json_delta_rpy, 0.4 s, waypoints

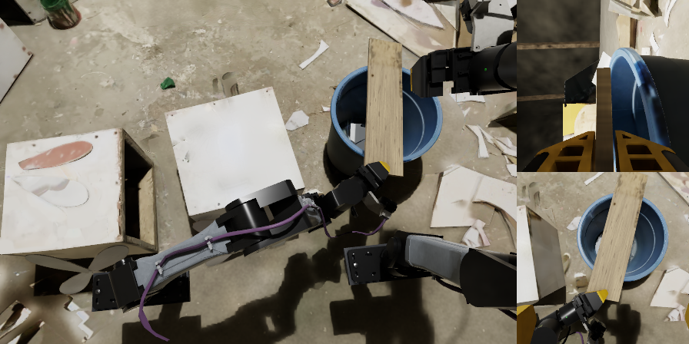R 277 -320 685, 47 1 -88, 2 -100 0, 93. L 227 -320 339, 49 -86 -14, -8 12 -99, 9. Camera -3 15 1169, 29 -2 -96, -10 -100 -1

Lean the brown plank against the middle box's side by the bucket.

{"right": {"position": {"x": -0.1, "y": 0.2, "z": 0.0}}, "left": {"position": {"x": 1.6, "y": -4.1, "z": 25.2}, "rotation": {"roll": -3.0, "pitch": -2.2, "yaw": 0.7}, "grip": 0.00}}
